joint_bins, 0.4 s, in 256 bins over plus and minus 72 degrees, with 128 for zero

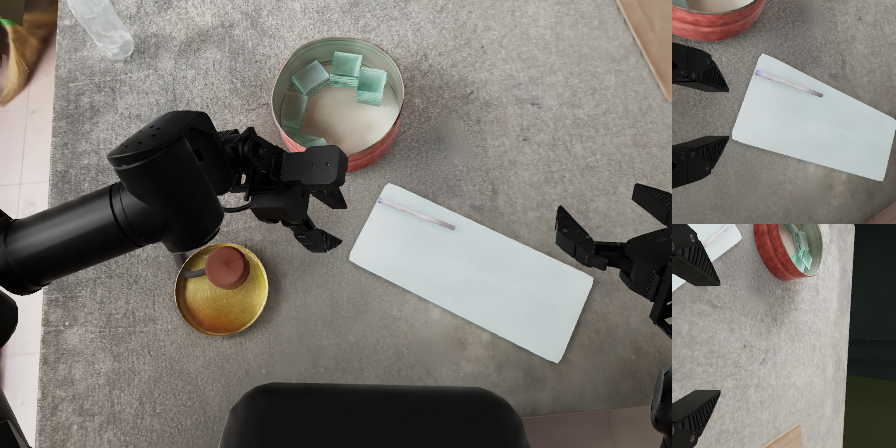R joints 28 -11 -33 -155 -5 68 43, 372 -336 157, 77 23 -60, 28 -96 -1, 108. L joints -55 46 -69 -123 16 57 -56, 354 27 83, -5 -45 -89, -99 13 -1, 51. Camera 143 1 854, 26 3 -96, 1 -100 -3

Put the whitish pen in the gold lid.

128 128 128 128 128 128 128 255 114 93 112 173 117 103 113 84
